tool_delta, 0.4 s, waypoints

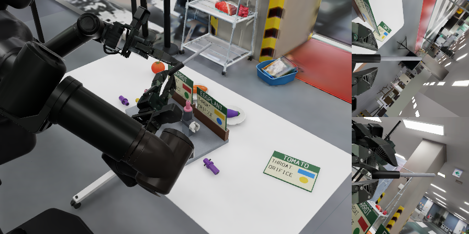R -18 625 970, 35 -23 91, 59 81 -1, 18. L 6 594 992, 85 11 -51, -33 -65 -68, 36. Camera 890, 0 64 77, 100 -1 0

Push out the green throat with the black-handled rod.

R500500500500500500482 L499499512500499500501
